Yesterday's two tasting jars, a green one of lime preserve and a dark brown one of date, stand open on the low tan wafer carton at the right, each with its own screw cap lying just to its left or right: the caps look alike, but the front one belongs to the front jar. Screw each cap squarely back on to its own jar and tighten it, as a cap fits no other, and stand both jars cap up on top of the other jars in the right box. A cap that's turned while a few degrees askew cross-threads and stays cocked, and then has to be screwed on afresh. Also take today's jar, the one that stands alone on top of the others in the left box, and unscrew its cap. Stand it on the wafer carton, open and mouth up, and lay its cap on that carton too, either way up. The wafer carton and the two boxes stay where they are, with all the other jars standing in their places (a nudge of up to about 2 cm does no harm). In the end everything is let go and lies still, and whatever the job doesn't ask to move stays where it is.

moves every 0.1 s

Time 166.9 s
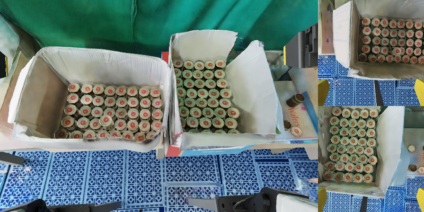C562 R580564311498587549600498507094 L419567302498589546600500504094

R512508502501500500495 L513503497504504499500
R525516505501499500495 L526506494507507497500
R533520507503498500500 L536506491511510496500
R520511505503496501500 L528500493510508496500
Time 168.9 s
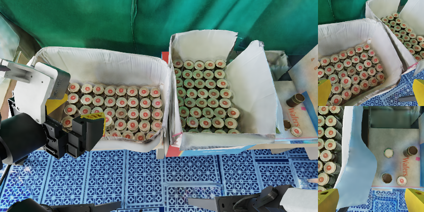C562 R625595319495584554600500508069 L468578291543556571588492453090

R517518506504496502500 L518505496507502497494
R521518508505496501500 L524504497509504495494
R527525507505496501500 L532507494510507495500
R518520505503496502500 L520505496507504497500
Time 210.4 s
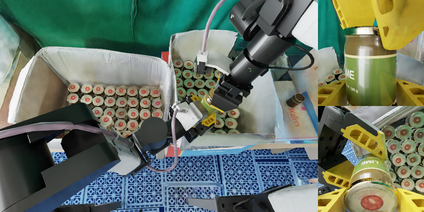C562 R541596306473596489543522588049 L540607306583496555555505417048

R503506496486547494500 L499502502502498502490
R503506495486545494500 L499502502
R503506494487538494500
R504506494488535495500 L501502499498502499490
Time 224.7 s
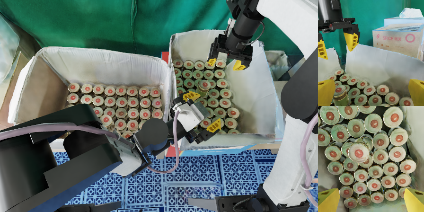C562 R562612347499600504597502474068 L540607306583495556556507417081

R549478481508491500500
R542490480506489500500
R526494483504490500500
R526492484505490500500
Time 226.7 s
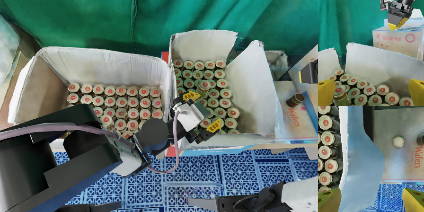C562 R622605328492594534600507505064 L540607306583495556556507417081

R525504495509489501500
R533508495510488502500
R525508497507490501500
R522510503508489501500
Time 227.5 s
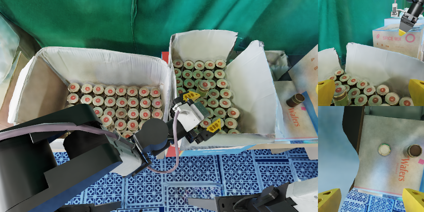C562 R641615327484588544598507521064 L540607306583495556556507417081

R513520516510491500500
R515528519510491501500
R509523511507493503500
R507523511506494502500
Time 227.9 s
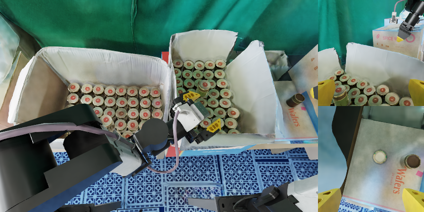C562 R646625332480585549596505529064 L540607306583495556556507417081

R508523516508494501500
R509530520509493501500
R503525513506495503500
R501526512505495503500
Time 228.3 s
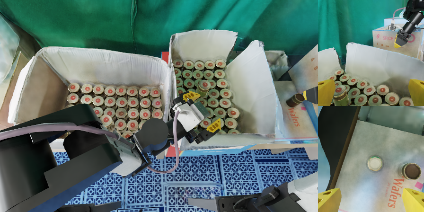C562 R648635337478582552594504534064 L540607306583495556556507417081

R503526515506496501500
R503533518507495501500
R498527512504496503500
R494528511503497503500
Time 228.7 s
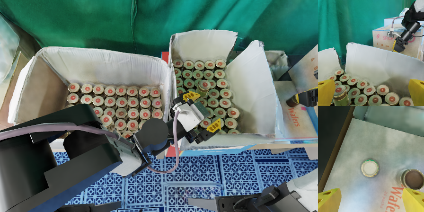C562 R651645341476580555593502537064 L540607306583495556556507417081

R495527515504497501500
R493531517504497502500
R488528513502497503500
R486525511502498503500
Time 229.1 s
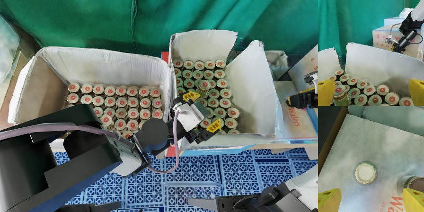C562 R651655344476579557592500539064 L540607306583495556556507417081

R488519511502499503500
R487519508501499504500
R485521505499499505500
R487517505500500504500
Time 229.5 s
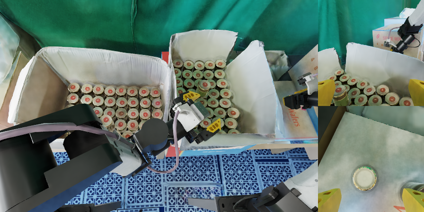C562 R650660347476578557592499540064 L540607306583495556556507417081

R489513506501500503500
R489511504500500503500
R488514502499500505500
R487515502499500505500
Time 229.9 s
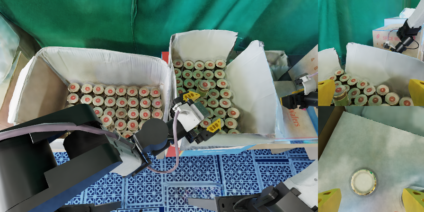C562 R649663348476578557592499540064 L540607306583495556556507417081

R489514503500500504500
R490508504500500503500
R491505502500500503500
R491504502500500503500
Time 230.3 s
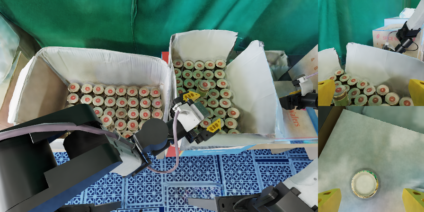C562 R648665348476578558592499540064 L540607306583495556556507417081

R492504501500500503500
R492504501500500503500
R492504501500500503500
R492504500500500503500
R493504499
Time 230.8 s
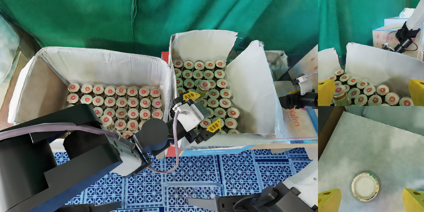C562 R648665349475578558592500539064 L540607306583495556556507417081

R494504498
R496504497
R497503498
R499501499
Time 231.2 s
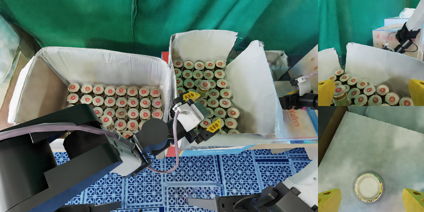C562 R646666349474577558592502539064 L540607306583495556556507417081

R499500499
hold
hold
R501498501
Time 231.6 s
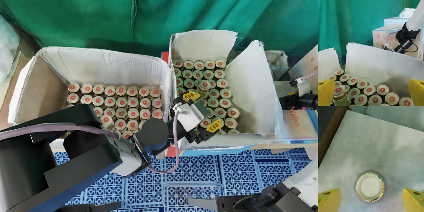C562 R646666348474577557592502539064 L540607306583495556556507417081

R501498501
R499511502
R497523503
R495524501
R493527498498500502500
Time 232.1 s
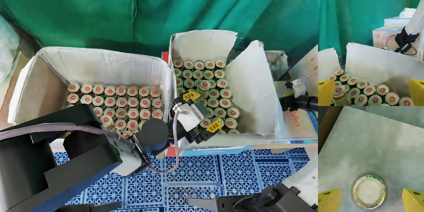C562 R645672350474577558592501540064 L540607306583495556556507417081

R496522500
R498520500
R498516500
R499513500
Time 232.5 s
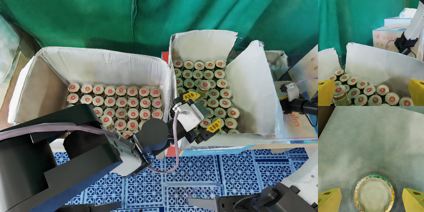C562 R644678349473577558592502540064 L540607306583495556556507417081

R501510502
R502509502
R503509502
R503508503
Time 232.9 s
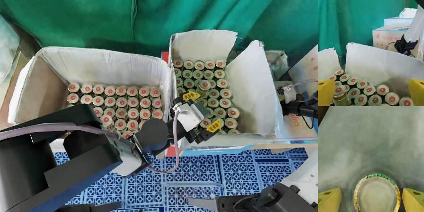C562 R643682349473577557592503540064 L540607306583495556556507417081

R505506504
R506505505
R505505504
R505505503
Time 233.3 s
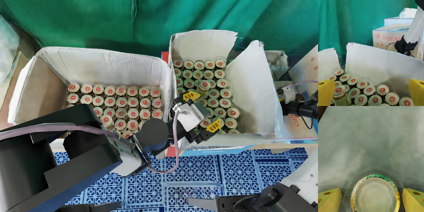C562 R643682349473577558592503540064 L540607306583495556556507417081

R504505503
R504505502
R505504502
R504504502
R504505501
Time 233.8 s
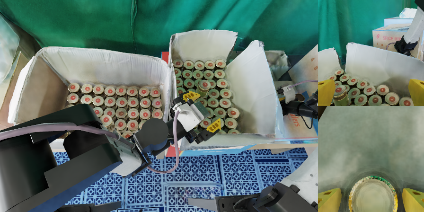C562 R643682350473576559592502540063 L540607306583495556556507417081

R503504500
R502504499
R502504499
R502504499
R502504499
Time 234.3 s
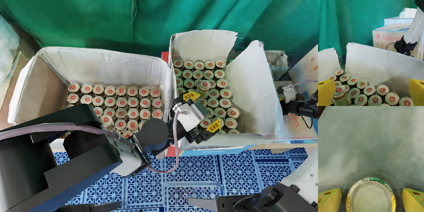C562 R644682350473576559592502540063 L540607306583495556556507417081

R502504498
R502504498
R502504498
R502504498
R502504498
R501504498498501499495
R502504498498501499495
R501504497498501499495
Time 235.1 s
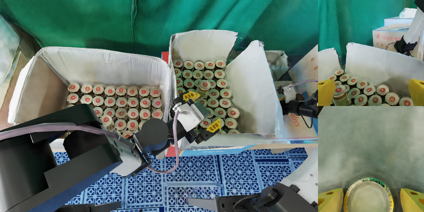C562 R644682351473576559592501540058 L540607306583495556556507417081

R500504497
R499504497
R499503497
R499503497
R499503497
R498503497498500500495
R498503497498500500495
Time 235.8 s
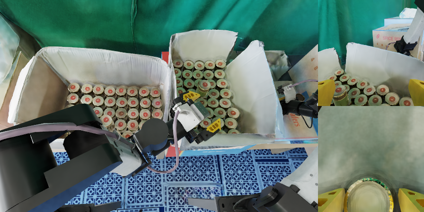C562 R645682351474576559592500540054 L540607306583495556556507417081

R498503497498500501490
R498503497498500501490
R498503497499500501490
R498502498499500500490
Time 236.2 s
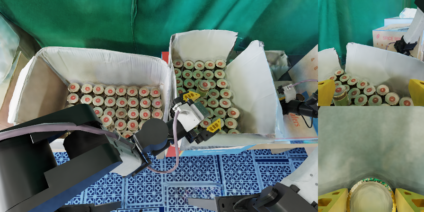C562 R645682351474576559592500539048 L540607306583495556556507417081

R498502498499500501495
R498502497499500501495
R498502498499500501495
R498502498499500500505
R498502498
R498502498
R498502498
R498502498
R499502498
R499502498
R499502498
R498502498
R499502498
R499502498
R499502498
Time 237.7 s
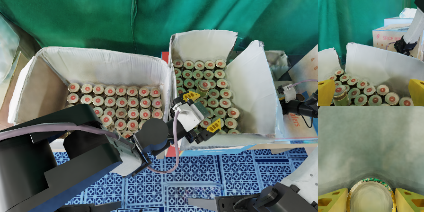C562 R645683351474577559592500539048 L540607306583495556556507417081

R501492503 L494495498499507501488
R504482507 L488489497498515502488
R505472507 L483482495497521501483
R505463507 L484470490497525498488
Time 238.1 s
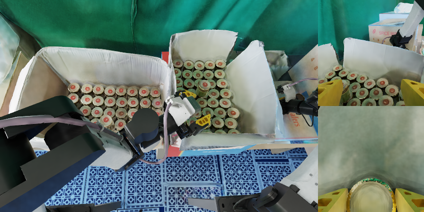C562 R644682350474579555592504539048 L535607308588501548548505412061

R506449507504500499500 L488471484497526498483
R507435509506499498500 L490477481497526499488
R511427515509499497500 L491481482498524499494
R517429523513499494500 L495485484499517499488
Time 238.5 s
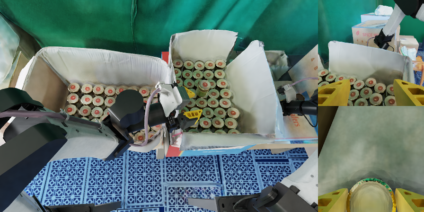C562 R641678345470582548592511538048 L531602306596503529529501404044

R520423523515499493500 L494483485499517498488
R517420516513499495500 L492480487498518499494
R516429516513499495500 L493481492499514498500
R519427517515499494500 L494476492501514497500
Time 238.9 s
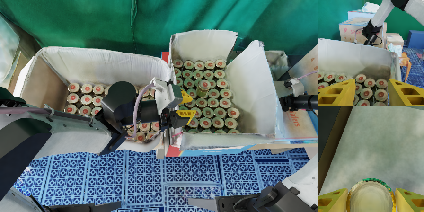C562 R641668345471582548592510538048 L528602304598505517517497401035

R521425510514498495500 L498477493502511497500
R519432510514498495500 L499478496502507497500
R526426508516497493500 L501479497503505496500
R524434510516497493500 L501481499503503497500
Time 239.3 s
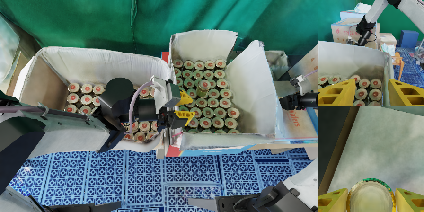C562 R642661342470583547591512539048 L528601302599505510511496401035

R526427507516497493500 L501482500503502497500
R524433512516497493500 L501482501503502497500
R524435515517497493500 L501485502502501497500
R523426513519494491500 L500492501
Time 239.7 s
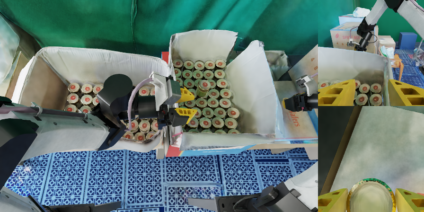C562 R643657339468583545591513540048 L528597302600502509509498400035

R521429514519494491500 L500497500
R523431519520495490500
R521425514521493491500
R518431514519494492500
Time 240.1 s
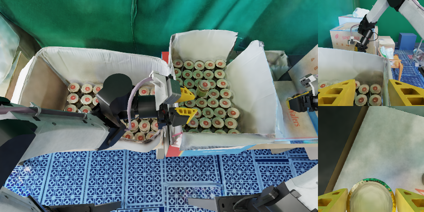C562 R643652336466583544589512544048 L528596302600502509509498400035

R520421510521492490500
R521426514521494490500
R520432517520495490500
R520438519519496491500
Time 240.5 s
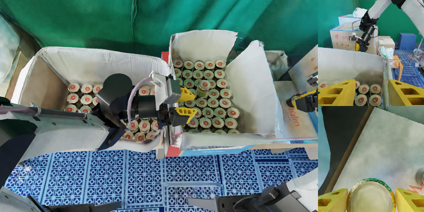C562 R644647335466583545587509549048 L528596302600502509509498400035

R513430511519492491500
R510419505521488490500
R514422508522490489500
R519430515523493488500
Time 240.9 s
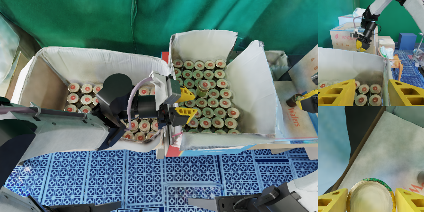C562 R642640332463582544582508556048 L528596302600502509509498400035

R514430511522491489500
R504425504520487490500
R508427507521489489500
R508421508524488487500
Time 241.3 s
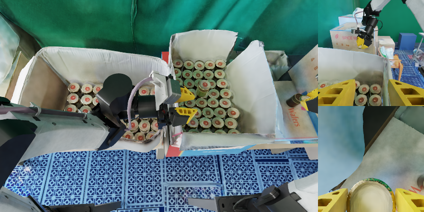C562 R640633328459581541576506565048 L528596302600502509509498400035

R503421504523486488500
R495421500522484488500
R492421500523483487500
R487423499523483488500
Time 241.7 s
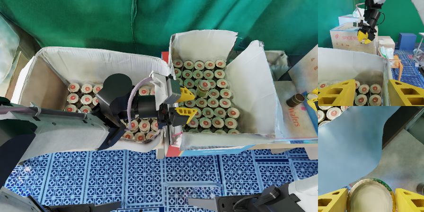C562 R634622324453580538565502576048 L528596302600502509509498400035

R492435504522487489500
R487442504520488490500
R478446501518488493500
R468446497516486494500
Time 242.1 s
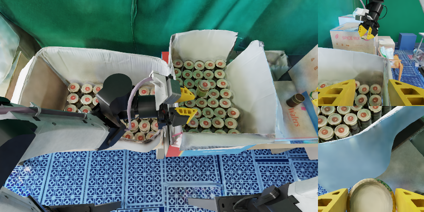C562 R628614320451580535555497583048 L528596302600502509509498400035

R475451502516489493500
R474455503516489494500
R469459500514490495500
R462460498512489496500
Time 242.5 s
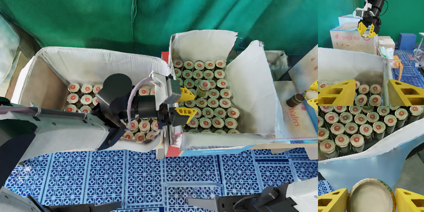C562 R617609317447579530544496590048 L528596302600502509509498400035

R471461502513492495500
R472464502513492496500
R468468500511493497500
R460469499510491497500
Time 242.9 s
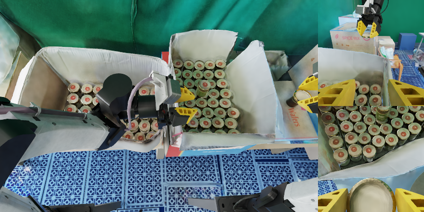C562 R606606315444579524535496594048 L528596302600502509509498400035

R469468502511494497500
R470469501511495498500
R467471500510495499500
R459471499509493499500
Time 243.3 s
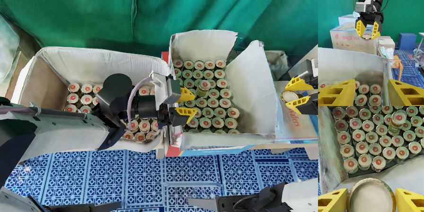C562 R594604313442579517525498597048 L528596302600502509509498400035

R468471502510496499500
R468472501510497500500
R465473500509496501500
R458472499509494501500
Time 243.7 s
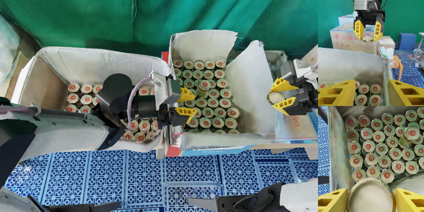C562 R583602311440580510516500599048 L528596302600502509509498400035

R468473502510497501500
R468473501509498502500
R464474500508497502500
R456473499508495503500
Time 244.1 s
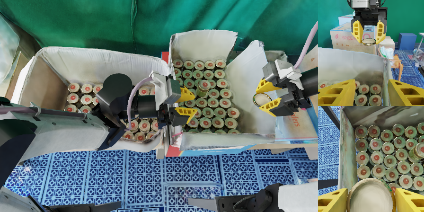C562 R571601309440580502508503600048 L528596302600502509509498400035

R466474501509497503500
R466474501509498504500
R462474501509497505500
R456473500509496505500
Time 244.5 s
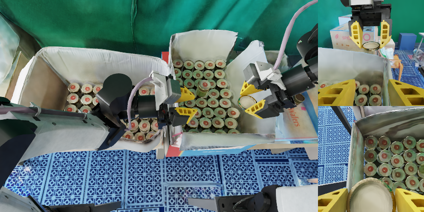C562 R560600306441580494499507600048 L528596302600502509509498400035

R465473502510498506500
R469474503510500507500
R471475504510500508500
R471474504509499508500
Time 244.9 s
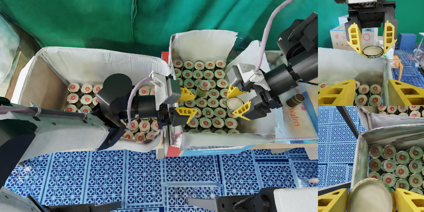C562 R552600304442581489494509599048 L528596302600502509509498400035

R474473504509500508500
R477473505510501509500
R479473507511501509500
R481472507511501509500
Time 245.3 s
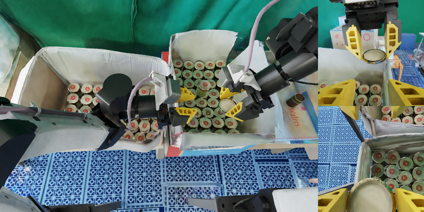C562 R547600303443581486491511599048 L528596302600502509509498400035

R481472506511501509500
R481472506511501510500
R481471506512500510500
R484471507512501510500
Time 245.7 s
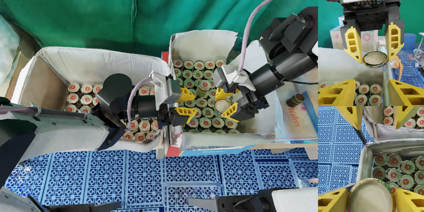C562 R544600302443581485490512599048 L528596302600502509509498400035

R487472507512501510500
R489472508512502510500
R489472508512501510500
R489472508512501510500
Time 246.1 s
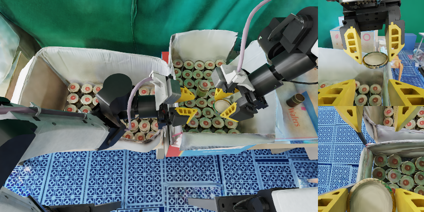C562 R544599303442580485490511599048 L528596302600502509509498400035

R489472508512501510500
R490474506510501509500
R492480505507501507500
R495487505504501505500
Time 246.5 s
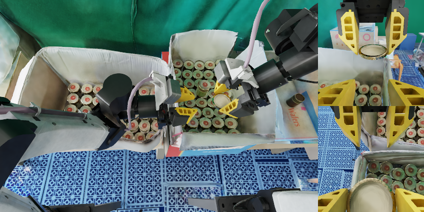C562 R541594304437578492490502599048 L528596302600502509509498400035

R497494503502501503500
R499497502
hold
hold
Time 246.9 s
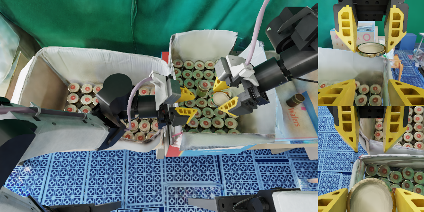C562 R541593304435576493491501600048 L528596302600502509509498400035

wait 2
R497503499 L500500500478500498500
R492505498 L500500500456500496500
R487507496 L500500500437500494500
R484510492497499499500 L500500500428500493500
